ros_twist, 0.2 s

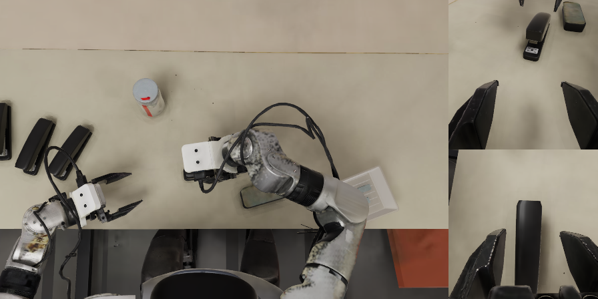R 245 14 80, -12 51 -85, 98 20 -2, 46. L 195 155 72, 40 -83 -38, -90 -43 -1, 51. Camera 153 -2 855, 16 -3 -99, 3 -100 3

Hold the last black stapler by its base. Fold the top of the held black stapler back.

right_twist: {linear: {x: 0.001, y: -0.001, z: 0.002}, angular: {x: 0.31, y: 0.06, z: 0.00}}
right_gripper: {position: 0.045}
left_twist: {linear: {x: 0.058, y: -0.080, z: 0.001}, angular: {x: -0.02, y: -0.02, z: -0.33}}
left_gripper: {position: 0.052}
